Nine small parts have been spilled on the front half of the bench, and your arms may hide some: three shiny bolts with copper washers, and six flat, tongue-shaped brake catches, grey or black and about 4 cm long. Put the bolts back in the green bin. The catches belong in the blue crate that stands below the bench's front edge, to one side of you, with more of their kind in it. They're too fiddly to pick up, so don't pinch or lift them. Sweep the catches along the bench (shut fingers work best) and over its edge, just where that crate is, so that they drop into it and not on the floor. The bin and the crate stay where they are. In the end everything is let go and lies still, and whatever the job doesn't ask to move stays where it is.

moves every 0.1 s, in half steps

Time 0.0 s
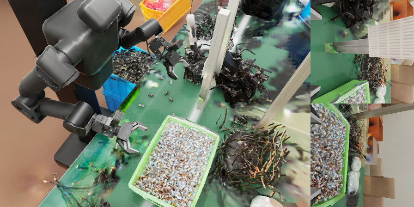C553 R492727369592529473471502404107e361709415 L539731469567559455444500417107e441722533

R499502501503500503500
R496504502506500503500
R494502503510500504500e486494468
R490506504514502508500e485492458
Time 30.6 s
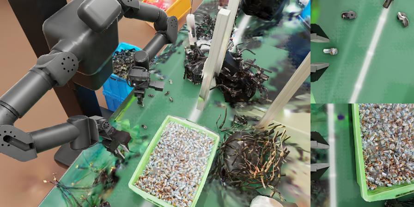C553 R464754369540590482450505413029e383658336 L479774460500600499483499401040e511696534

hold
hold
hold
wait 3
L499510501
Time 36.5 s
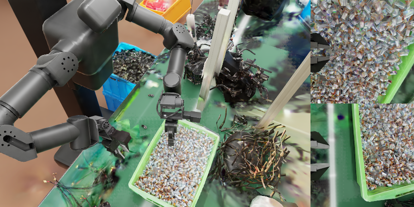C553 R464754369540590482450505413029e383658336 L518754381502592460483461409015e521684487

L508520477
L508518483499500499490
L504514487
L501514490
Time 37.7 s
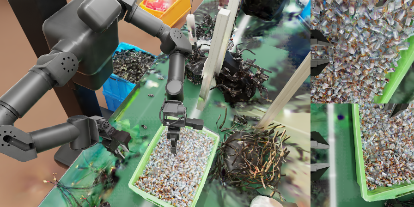C553 R464754369540590482450505413029e383658336 L521759375503591459483460410027e518686481

hold
hold
hold
hold
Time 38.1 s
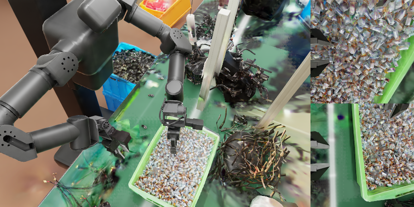C553 R464754369540590482450505413029e383658336 L520759375503591459483460410028e518686481

hold
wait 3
L496492513500500500495
L492486523503502500495
L487474540506502500485
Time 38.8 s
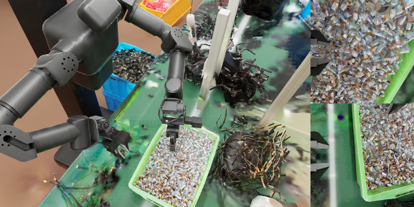C553 R464754369540590482450505413029e383658336 L519757379503592461482462409023e519686484

L481462551506502500487
L479462557506502500486
L479464557506502500492
L477474559506502500491
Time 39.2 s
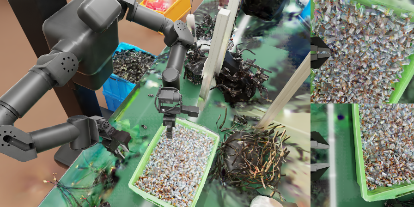C553 R464754369540590482450505413029e383658336 L515751391502594466481467408002e523685494

L477484561506502500500e504512554
L476494566507502501500e501516554
L472498567506500503500
L475498567507502501500
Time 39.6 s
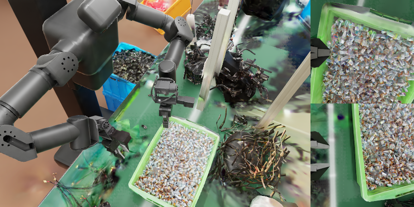C553 R464754369540590482450505413029e383658336 L511749404502596471481472406000e523686504

L473500569507502501500
L473500569507502501500
L473500569507502501500
L475500567507502498500
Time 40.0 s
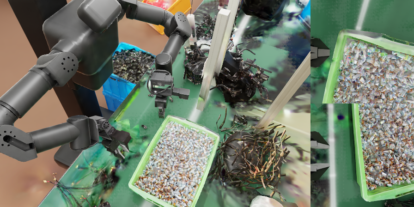C553 R464754369540590482450505413029e383658336 L506749418502597476480477405000e523685514

L475504567508502500500
L473518563507502501500
L476530560507502501500e498492537
L476540560507502501500e497492533
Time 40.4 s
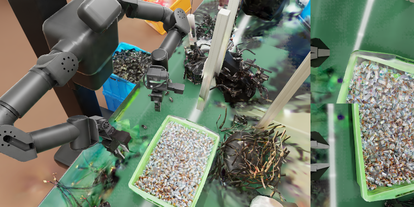C553 R464754369540590482450505413029e383658336 L502753431501598481479482404000e522685522

L480540558508502500500
L480542558508502500500
L477542559509502503500
L475542559509502503500
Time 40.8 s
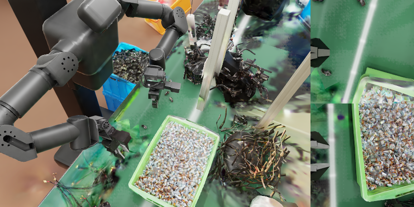C553 R464754369540590482450505413029e383658336 L498761442501599487478488403000e521685529

L476542557507502501500
L475542559507502501500
L477542559507502501500
L475542559509502503500
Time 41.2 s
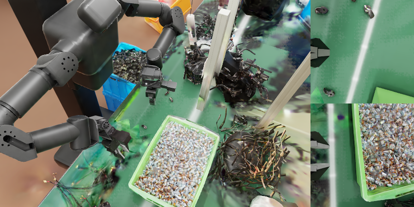C553 R464754369540590482450505413029e383658336 L495769452501600491477492403000e518686534

L476540554509500503500
L484526534
L488520530503500500500
L492520528503502500500
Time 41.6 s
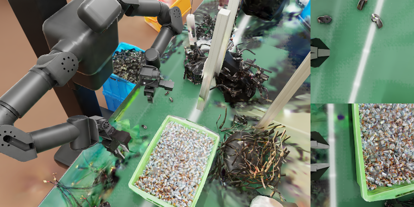C553 R464754369540590482450505413029e383658336 L492774460501600495477496403000e516687538

L487520529504502501500e499498507
L491516521
L495512517503500500500
L496510513
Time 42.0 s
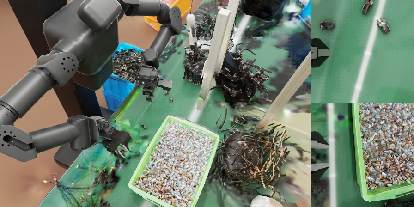C553 R464754369540590482450505413029e383658336 L490778465500600498476498403000e515687539

L496510513
L496508513
L496508513503500500500
L496508510
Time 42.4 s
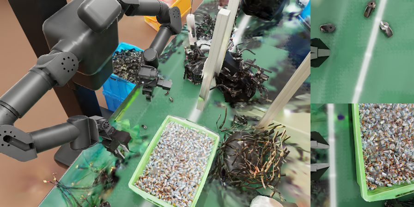C553 R464754369540590482450505413029e383658336 L489779467500600499476499403000e515687540

L497508509
L497504506
L499502504
hold
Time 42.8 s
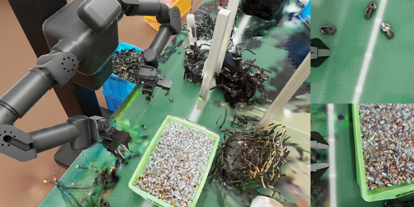C553 R464754369540590482450505413029e383658336 L489780468500600499476499403000e514687541

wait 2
L499502504
L500504508
L500508508
L502510507
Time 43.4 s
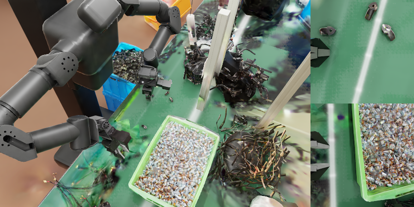C553 R464754369540590482450505413029e383658336 L489781469500600499476499403000e514687542

L500508506
L502508504
L501510501
L500508500
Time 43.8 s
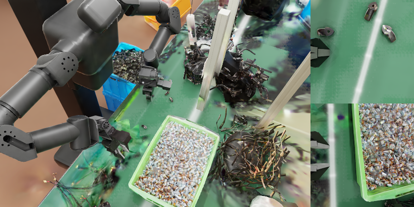C553 R464754369540590482450505413029e383658336 L490783470500600499477499403000e514687542

L499508499
L500508500
L500506500
L500506500
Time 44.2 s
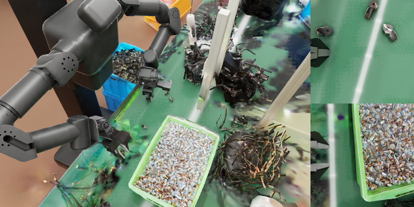C553 R464754369540590482450505413029e383658336 L489784470500600499476499403000e514688541

L500506500
L500508500
L499508499
L500500500
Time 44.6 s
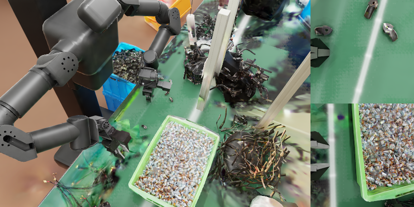C553 R464754369540590482450505413029e383658336 L489784470500600499476499403000e514688541

hold
hold
hold
L500498500
L500496500
L500496500
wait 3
L503498511
L505498524
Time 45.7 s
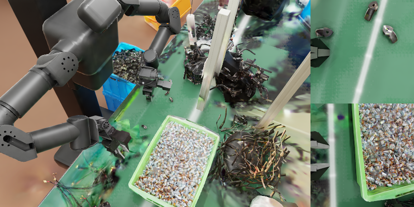C553 R464754369540590482450505413029e383658336 L490784471500600499476499403000e513687543

L507500537
L507500542
L508500546501494499500
L510498548501488499500
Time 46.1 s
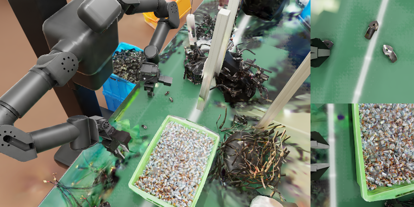C553 R464754369540590482450505413029e383658336 L492784480501600500479500402000e511683550

L508500555500484500500
L507500562500482500500
L506500569501488501500
L503500572
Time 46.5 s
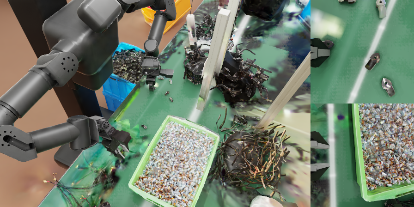C553 R464754369540590482450505413029e383658336 L493784493500600500488500401000e505677560

L506500572e457464553
L506500569
L505500571
L509502572
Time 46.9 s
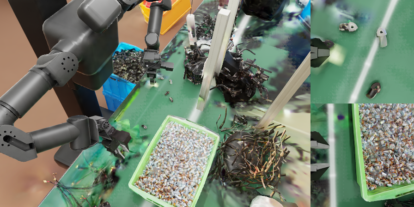C553 R464754369540590482450505413029e383658336 L494783505500600499488499401000e498670568

L507502573
L509502575
L509500572
L509500572501496499500
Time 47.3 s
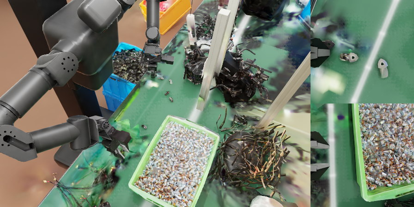C553 R464754369540590482450505413029e383658336 L495783519500600500488500401000e490663574

L510500559501482499500
L507502551500470500500
L504502542500466500500
L501502545503464500500
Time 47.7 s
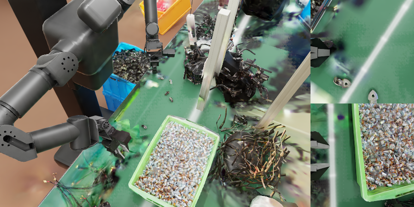C553 R464754369540590482450505413029e383658336 L497783530501600499510499400000e484657578

L494502550501476501500
L489502561501486501500
L486502570501492501500
L485502565
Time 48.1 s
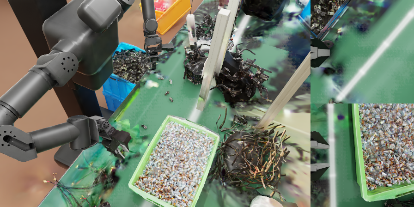C553 R464754369540590482450505413029e383658336 L495783541500600499519499402000e480653580

L488502547e496480502
L491496538e497480500
L491494536
L494494536
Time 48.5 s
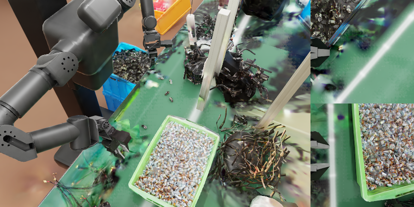C553 R464754369540590482450505413029e383658336 L493782548500600499519499402000e478649580

L496494527
L498496517
L499484513
L499470513
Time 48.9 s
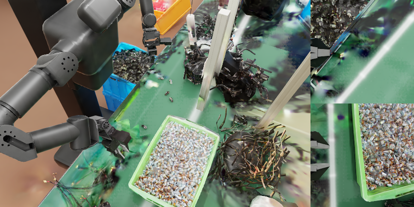C553 R464754369540590482450505413029e383658336 L493781552500600500519500402000e476647581

L500478508
L501492501
hold
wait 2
L503500489
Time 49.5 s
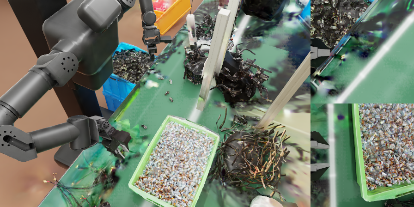C553 R464754369540590482450505413029e383658336 L493778553500600500519500402000e473644581

L509500476
L519502454
L525502441500498497500
L527502434
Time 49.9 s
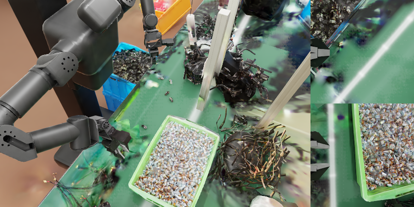C553 R464754369540590482450505413029e383658336 L496778544500600501520501402000e477648580

L524504434497498500500
L527504434
L528502436499498499500
L528502433
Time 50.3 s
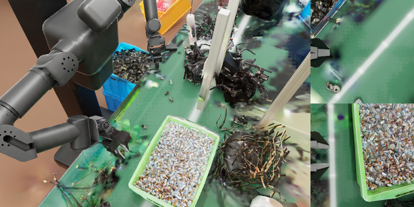C553 R464754369540590482450505413029e383658336 L500779533500600500522500402000e482653579

L525504433499498499500
L527504434
L527502434499498499500
L527502434
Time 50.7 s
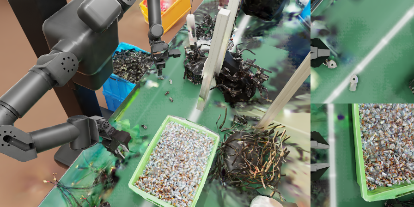C553 R464754369540590482450505413029e383658336 L506780519501600500523500403000e490661575

L524502440500498500500
L516502460
L516502468
L515502473
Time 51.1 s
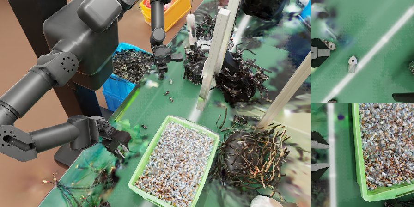C553 R464754369540590482450505413029e383658336 L509780510500600500524500403000e495666571

L515502473499498499500
L512502478
L510502484
L510500490
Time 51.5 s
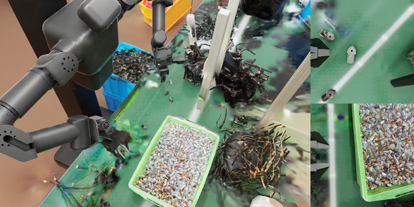C553 R464754369540590482450505413029e383658336 L510780506500600499525499403000e497668569

L507500493
L507500490
L508502488
L508502488
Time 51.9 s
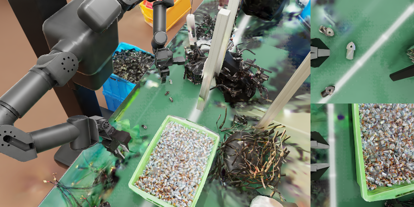C553 R464754369540590482450505413029e383658336 L511780504501600499525499403000e499669568

L507502490
L506500494
L504500498
L504500501
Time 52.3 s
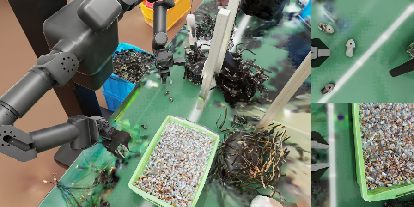C553 R464754369540590482450505413029e383658336 L511780503501600499525499403000e499670567

L504500501
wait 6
L497508503500498500500
L494516506
L488520519
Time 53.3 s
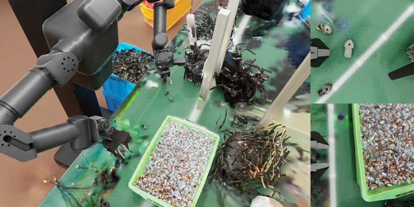C553 R464754369540590482450505413029e383658336 L512782504501600499526499403000e499670567

L488518530501498501500
L487510543
L486504547
L486502550
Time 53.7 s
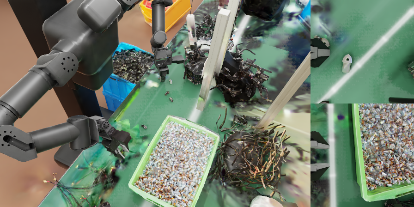C553 R464754369540590482450505413029e383658336 L510784512501600500527500404000e496667570

L484500548501496501500
L482500557500482500500
L477500561500472500500
L470500566501468501500
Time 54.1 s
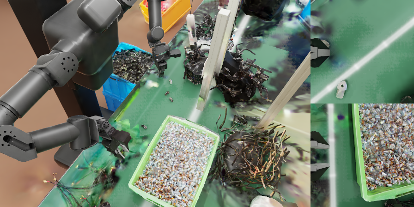C553 R464754369540590482450505413029e383658336 L507784523501600500540500408000e490662574

L469500564500468503500
L463500565500480503500
L462500563501490501500
L458500562
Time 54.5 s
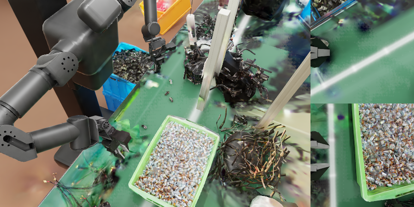C553 R464754369540590482450505413029e383658336 L501784535501600500552500414000e484656578

L458500562
L459500563
L462500560
L473500540
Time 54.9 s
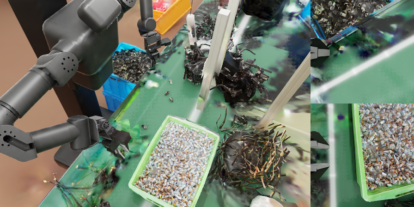C553 R464754369540590482450505413029e383658336 L494784546500600500552500415000e479651580

L477496533e497480500
L481492529e497478500
L481492532
L486494523
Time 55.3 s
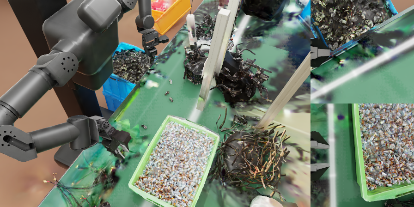C553 R464754369540590482450505413029e383658336 L491782551500600500552500415000e478647580

L492496514
L492482512
L490468510
L493476507
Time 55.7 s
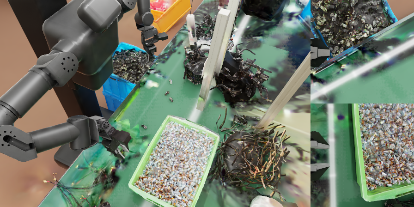C553 R464754369540590482450505413029e383658336 L490779554500600501552500415000e476643580

L496492502
hold
hold
L508500488499496499500
L518500478498490496500
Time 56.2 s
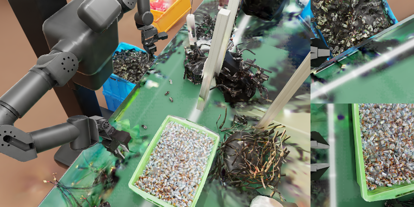C553 R464754369540590482450505413029e383658336 L491778553501600501554500416000e476643580

L534500461497482492500
L543502449497476492500
L544502442497476492500
L545502441496476490500
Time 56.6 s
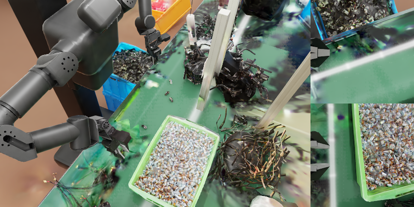C553 R464754369540590482450505413029e383658336 L499779544507600500568495427000e478648580

L544502442494474492500
L545502444494476492500
L547502442493476490500
L547502442493476490500
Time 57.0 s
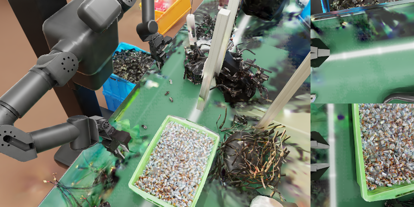C553 R464754369540590482450505413029e383658336 L509779534513599498580488441000e484656578

L547500442493476490500
L548500441493476490500
L548500441493476490500
L549500439493476490500
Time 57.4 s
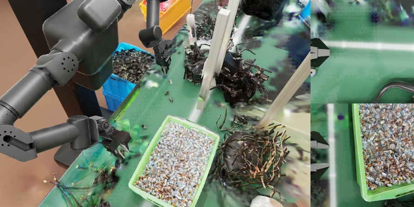C553 R464754369540590482450505413029e383658336 L518780523520598497588481457000e491664574

L551498441493476490500
L540502450491476492500
L528506468493478496500e480558495
L526506470493478496500e479560493
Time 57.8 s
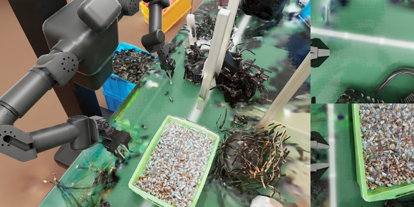C553 R464754369540590482450505413029e383658336 L525779514525597495591475468000e493672571

L526506475496480496500e480554492
L519504480496486496500
L517502483497490497500
L512502487499492499500
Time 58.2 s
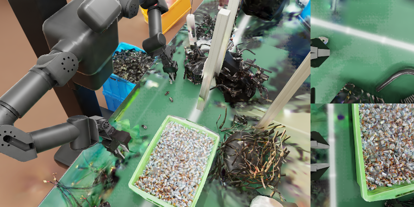C553 R464754369540590482450505413029e383658336 L529780510528596495593472478000e490680569

L510500490e483526498
L508500494499496499500e477526501
L503504497499494499500
L507502496499494499500
